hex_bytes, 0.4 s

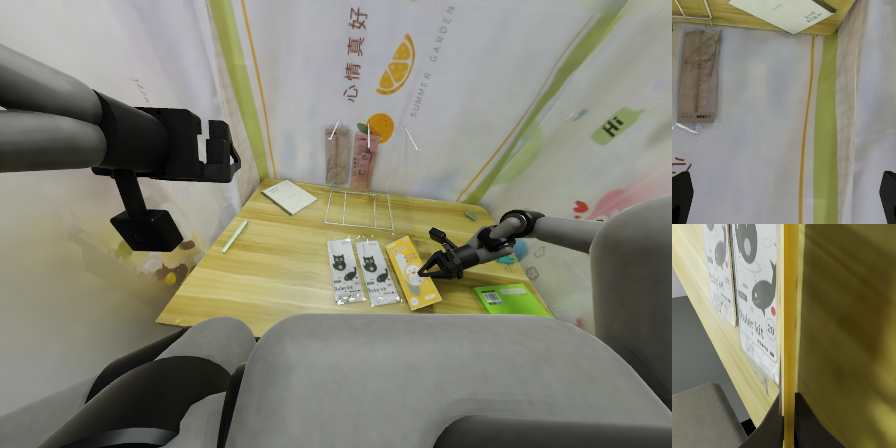R 263 460 266, -83 54 -15, 53 84 10, 4. L -185 140 255, 1 61 79, -100 1 1, 89. Base. Camera 502, 3 72 70, 100 -5 0

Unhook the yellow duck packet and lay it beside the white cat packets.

80380380080980A80B8C280080080080080080001F800800800
